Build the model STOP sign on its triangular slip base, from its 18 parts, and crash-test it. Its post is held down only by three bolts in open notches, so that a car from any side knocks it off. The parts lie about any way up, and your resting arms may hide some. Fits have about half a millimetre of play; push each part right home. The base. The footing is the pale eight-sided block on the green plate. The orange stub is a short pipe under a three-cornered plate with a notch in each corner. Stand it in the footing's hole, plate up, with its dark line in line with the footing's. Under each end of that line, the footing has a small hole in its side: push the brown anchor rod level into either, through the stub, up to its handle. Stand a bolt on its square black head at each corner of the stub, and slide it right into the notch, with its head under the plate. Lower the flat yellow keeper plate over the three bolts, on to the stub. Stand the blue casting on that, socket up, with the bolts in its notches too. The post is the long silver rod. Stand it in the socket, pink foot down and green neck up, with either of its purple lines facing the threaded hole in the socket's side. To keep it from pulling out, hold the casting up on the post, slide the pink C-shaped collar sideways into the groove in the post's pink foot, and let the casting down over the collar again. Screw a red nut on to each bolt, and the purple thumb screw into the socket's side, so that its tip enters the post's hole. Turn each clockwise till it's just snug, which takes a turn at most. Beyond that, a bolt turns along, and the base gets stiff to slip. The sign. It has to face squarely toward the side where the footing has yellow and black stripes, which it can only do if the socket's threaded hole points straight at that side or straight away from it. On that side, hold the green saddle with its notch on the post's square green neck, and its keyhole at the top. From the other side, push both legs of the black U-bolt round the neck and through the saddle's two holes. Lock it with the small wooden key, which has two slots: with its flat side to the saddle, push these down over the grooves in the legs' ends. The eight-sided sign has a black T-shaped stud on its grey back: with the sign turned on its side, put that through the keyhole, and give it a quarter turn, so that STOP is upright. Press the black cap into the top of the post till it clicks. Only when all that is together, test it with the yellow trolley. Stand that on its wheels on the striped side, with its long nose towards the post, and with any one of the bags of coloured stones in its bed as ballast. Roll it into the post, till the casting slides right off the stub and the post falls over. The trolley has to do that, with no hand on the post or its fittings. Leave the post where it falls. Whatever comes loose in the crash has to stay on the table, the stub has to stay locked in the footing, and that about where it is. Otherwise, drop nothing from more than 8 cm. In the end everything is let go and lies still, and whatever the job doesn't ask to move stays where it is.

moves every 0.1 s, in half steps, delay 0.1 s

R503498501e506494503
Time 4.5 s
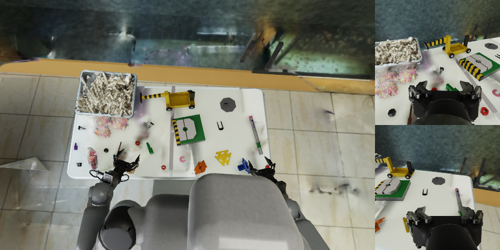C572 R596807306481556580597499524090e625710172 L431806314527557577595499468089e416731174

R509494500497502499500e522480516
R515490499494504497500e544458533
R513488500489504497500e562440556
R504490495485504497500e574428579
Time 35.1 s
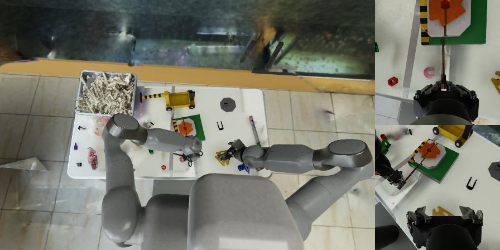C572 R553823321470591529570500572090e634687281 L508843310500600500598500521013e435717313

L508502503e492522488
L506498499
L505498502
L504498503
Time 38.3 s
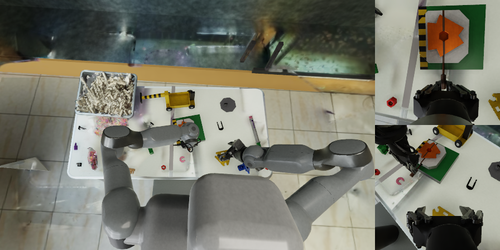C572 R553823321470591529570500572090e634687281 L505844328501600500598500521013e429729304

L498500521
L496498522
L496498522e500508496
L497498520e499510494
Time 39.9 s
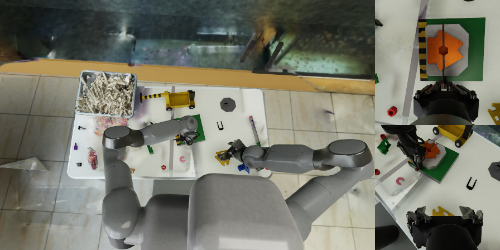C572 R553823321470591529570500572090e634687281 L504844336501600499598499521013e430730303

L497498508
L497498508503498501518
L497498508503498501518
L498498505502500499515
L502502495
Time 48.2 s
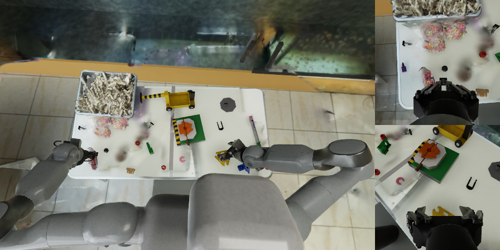C572 R553823321470591529570500572090e634687281 L382812312501597525600501491012e370682228

L619478535501508497490
L618478536502506499490
L619478533502506499490
L619480533502508499490
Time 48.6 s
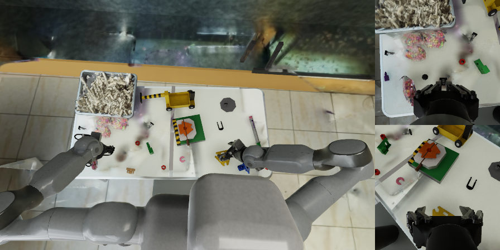C572 R553823321470591529570500572090e634687281 L405808319503597525599500488012e370686237

L617484534502508499490
L617488534502506499490
L617490534502506499490
L617492534502506499490
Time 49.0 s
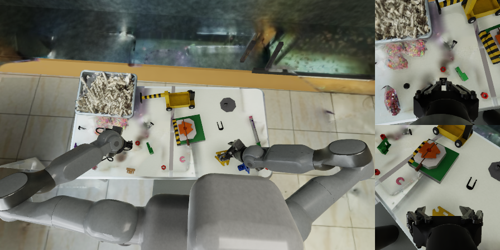C572 R553823321470591529570500572090e634687281 L428806325503597525599500484012e372690253

L617494534502506499490e537504611
L614496533502506499490e547496617
L607496533500508500490
L605502534500506500490
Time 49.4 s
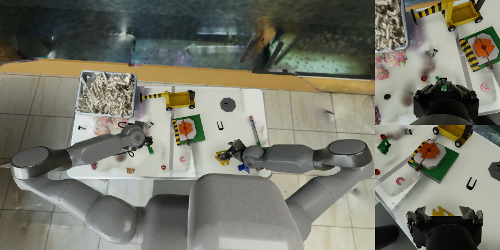C572 R553823321470591529570500572090e634687281 L452806331505597524598500481012e380692275

L606506535503504501490
L601524531502506499490e576512596
L596536529500506500490e582514588
L583554529501506502490
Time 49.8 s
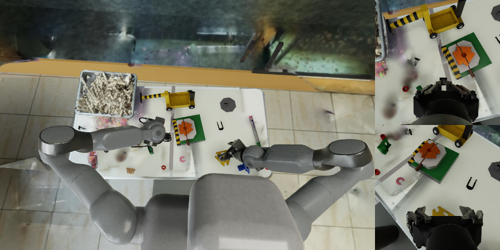C572 R553823321470591529570500572090e634687281 L474809337507597525597499477012e394696294

L583566529501508502490
L575576524500506500490
L575576527500506500490
L543568518e564536528
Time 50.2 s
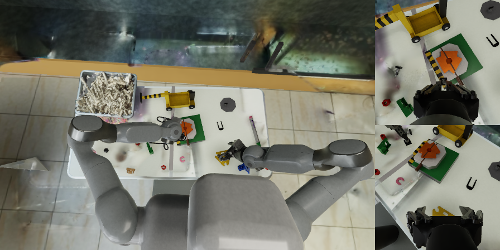C572 R553823321470591529570500572090e634687281 L491822341508597524596499471012e410704306

L517558511
L497540508
L501526502
L503510505
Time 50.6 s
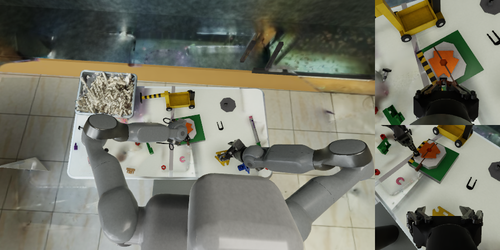C572 R553823321470591529570500572090e634687281 L496832343508597524596500470012e419709309

L499504503
hold
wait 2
L500506500502500499490
L500510500
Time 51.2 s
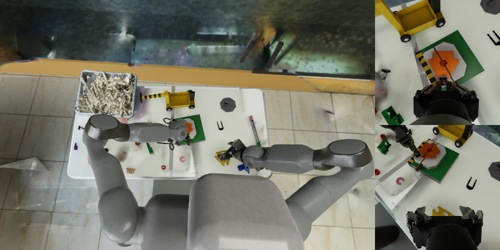C572 R553823321470591529570500572090e634687281 L496833343508597524596500470012e419710309

L498514496502500499490
L500512500
L501510497
L500508500
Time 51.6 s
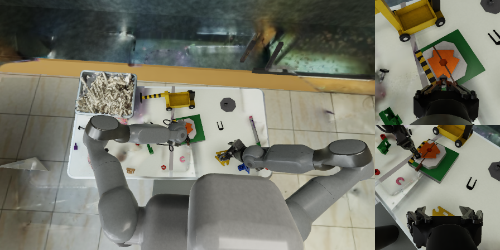C572 R553823321470591529570500572090e634687281 L496835343508596525596499470012e419711309

L500504500
hold
L503500505
L504500512
L503500510
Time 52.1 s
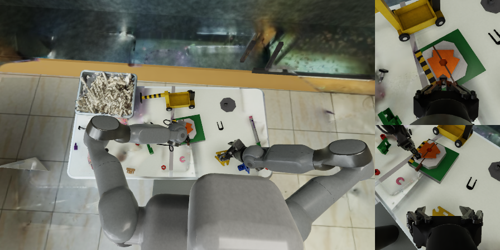C572 R553823321470591529570500572090e634687281 L496836343508596525595499470012e420712309

L501500511
L503500514
L502500512
L502500512
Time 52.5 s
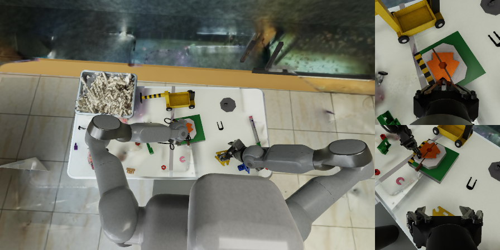C572 R553823321470591529570500572090e634687281 L497836345509596525595499470012e421712309

L502500512
L502500512
L500500500
hold
